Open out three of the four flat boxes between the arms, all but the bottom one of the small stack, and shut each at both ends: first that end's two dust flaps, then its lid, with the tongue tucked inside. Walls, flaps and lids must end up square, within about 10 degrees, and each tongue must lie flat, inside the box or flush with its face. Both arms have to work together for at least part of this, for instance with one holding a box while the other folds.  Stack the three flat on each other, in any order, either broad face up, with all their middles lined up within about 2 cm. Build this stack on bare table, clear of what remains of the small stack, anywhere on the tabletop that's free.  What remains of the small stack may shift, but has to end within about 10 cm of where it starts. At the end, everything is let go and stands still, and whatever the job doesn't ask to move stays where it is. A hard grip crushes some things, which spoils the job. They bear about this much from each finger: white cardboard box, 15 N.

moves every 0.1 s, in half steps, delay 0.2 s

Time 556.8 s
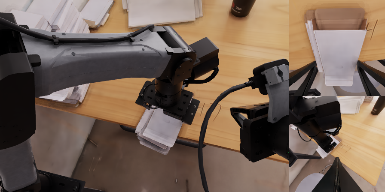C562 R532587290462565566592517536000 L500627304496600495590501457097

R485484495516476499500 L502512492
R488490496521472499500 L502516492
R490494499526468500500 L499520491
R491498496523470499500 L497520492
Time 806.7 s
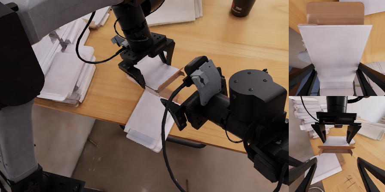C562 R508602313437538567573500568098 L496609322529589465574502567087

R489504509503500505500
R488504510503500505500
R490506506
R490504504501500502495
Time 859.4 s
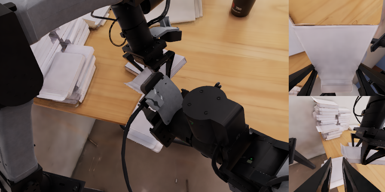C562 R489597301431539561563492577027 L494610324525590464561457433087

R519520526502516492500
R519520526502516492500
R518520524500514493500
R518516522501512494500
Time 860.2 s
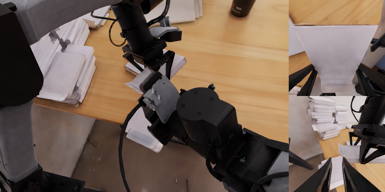C562 R490599304435540565567490573027 L494610324525590464561457433087

R503502501
hold
R502502499474516526500
R500502500449532554500
R500500500428544577500
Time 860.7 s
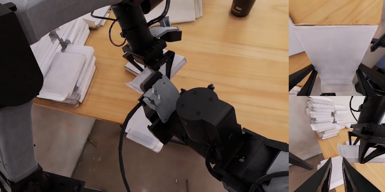C562 R490599304436540566569492572027 L494610324525590464561457433087

R500500500418552587500
R500500500412554593500
R500500500412556596500
R500500500410556597500
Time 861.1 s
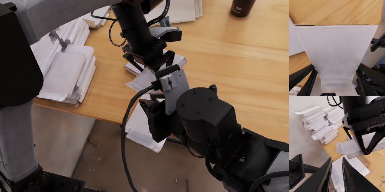C562 R490599304437540566577535553027 L494610324525590464561457433087

R500500500408558598500
R500500500408558598500
R500500500408558598500
R500500500408558598500
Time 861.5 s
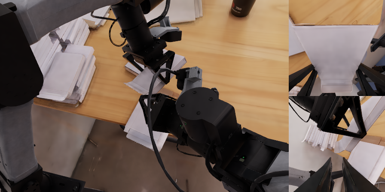C562 R491600304437539567558581506027 L494610324525590464561457433087

R500500500408558598500
R499502503435542570500
R500502507459528540500
R494506513478514518500
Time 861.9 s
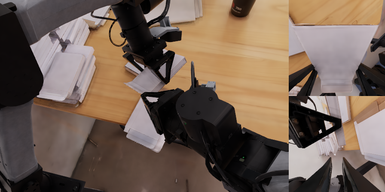C562 R490600304438540568511590458027 L494610324525590464561457433087

R490508518489508509500
R492510514496506505500
R493510511
R491504513
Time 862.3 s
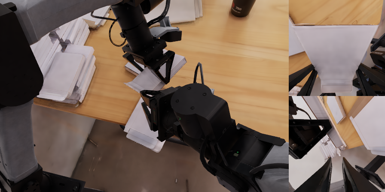C562 R489602306440542568497584445027 L494610324525590464561457433087

R490504514
R492502510
R492500510
R491500513
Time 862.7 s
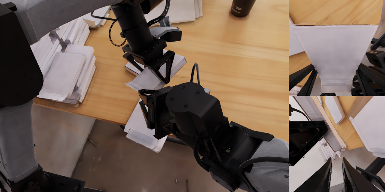C562 R487603307440542568496584445027 L494610324525590464561457433087

R491500513
R495502508
R499500506
R499498503
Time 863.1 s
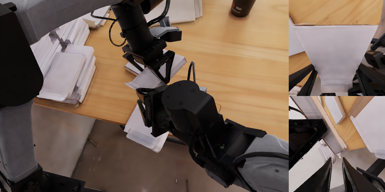C562 R486604309440542568496584445027 L494610324525590464561457433087

R499496503
R499496503
R500496504
hold
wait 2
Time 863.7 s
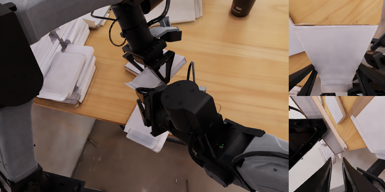C562 R486603309440541569495584446027 L494610324525590464561457433087

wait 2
R500500500500500500487
R500500500500500500487
R500500500500500500494
hold
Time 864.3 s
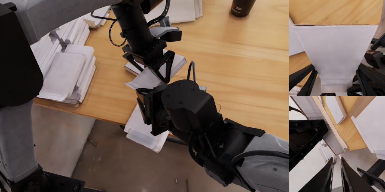C562 R486603309440541569495584446018 L494610324525590464561457433087

hold
hold
R500500500500500500493
R499500498500498500493
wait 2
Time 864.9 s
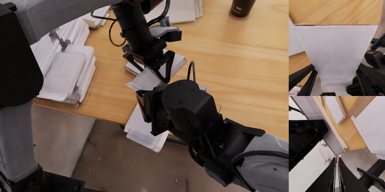C562 R486603309440541569495584446008 L494610324525590464561457433087

hold
hold
R499500498510492489500
R499500498519486478500
R499500498530478465500
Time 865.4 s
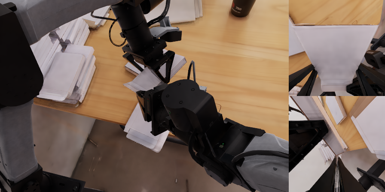C562 R486603309440541569496584446006 L494610324525590464561457433087

R499500498537474458500
R499500498543470452500
R499500498545468448500
R499500498548468446500
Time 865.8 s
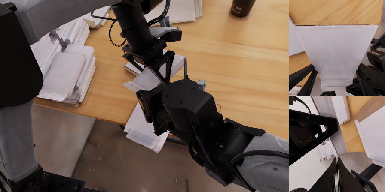C562 R486603309440541569512590457006 L494610324525590464561457433087

R500500500550466445500
R500500500548468446500
R499500498547468447500
R499500498535476461500
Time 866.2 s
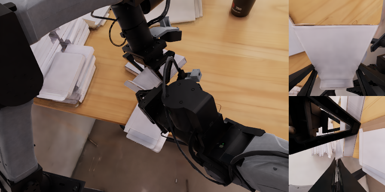C562 R486603310439540568542589485006 L494610324525590464561457433087

R499500498522484474500
R500500500512492485500
R500500500506496491500
R499500498504496495500
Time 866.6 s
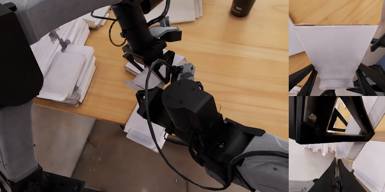C562 R486603310439540568556583501006 L494610324525590464561457433087

hold
hold
hold
hold
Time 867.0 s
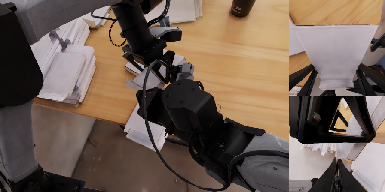C562 R486603310439540568557582503006 L494610324525590464561457433087

R500500500501498497500
R502500499504496495500
R503500501506494491500
R503500501510494489500
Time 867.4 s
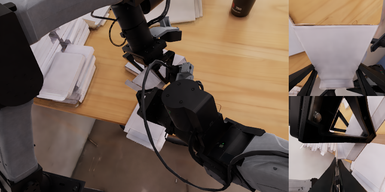C562 R486603310439541568558581504006 L494610324525590465561457433087

R504500502509496492500
R503500501506496494500
hold
hold
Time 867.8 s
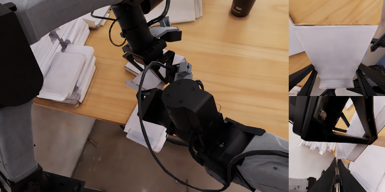C562 R487603310439541568561578508006 L494610324525590465561457433087

hold
hold
R504500502502500499500
R505500504505498497500
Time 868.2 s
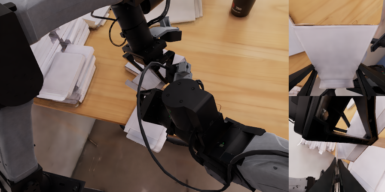C562 R487603310438541567562578510006 L494610324525590465561457433087

R505500504
R505500504
R505500504
R505500504
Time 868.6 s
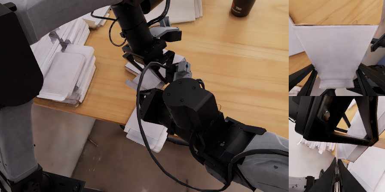C562 R487603310438541567563577512006 L494610324525590465561457433087

R504500502
R504502502
R504502502
R506502501
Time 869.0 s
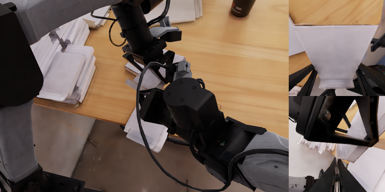C562 R487603310438541567563577512006 L494610324525590465561457433087

R504502500
R504502500
R504502500
R504502500
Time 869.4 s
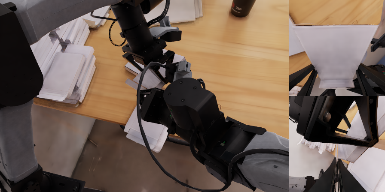C562 R487603310438540567563577513006 L494610324525590465561457433087

R504502500
R501500497491508508507
R497500495483514518507
R497498492481512519500
R497498488484508515500
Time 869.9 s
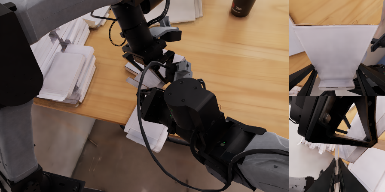C562 R487603310438540568562577511010 L494610324525590465561457433087

R503494482488506510500
R510490475490504506500
R516488469493502504500
R513488468493500504500
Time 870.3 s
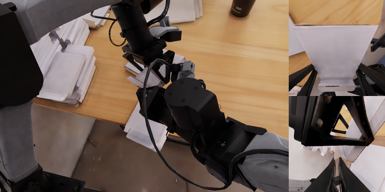C562 R488602310439540569558582504012 L494610324525590465561457433087

R507492467493498504500
R506496468492496503500
R504498469492496503500
R500500474519478474510
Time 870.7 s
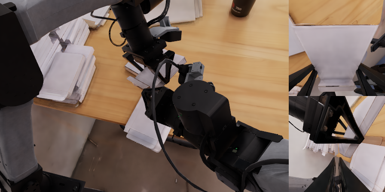C562 R491600308440539570557582503012 L494610324525590465561457433087

R495502477545462443510
R493504478566448418514
R494504480578440406510
R494502480583436400515
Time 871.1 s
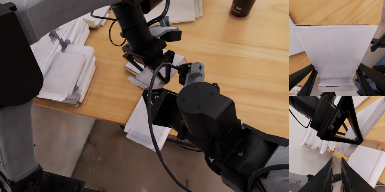C562 R492599308440539570567572518023 L494610324525590465561457433087

R493502481586434396510
R492502479586434396505
R492502479587434395500
R496498486562450425500
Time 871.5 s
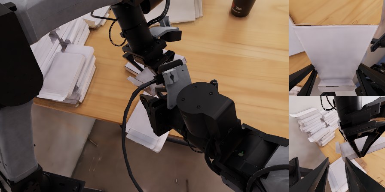C562 R492599308440540569579519558040 L494610324525590465561457433087

R499494491537466453500
R494494487517478478500
R491492486506486491500
R488490484501488497500
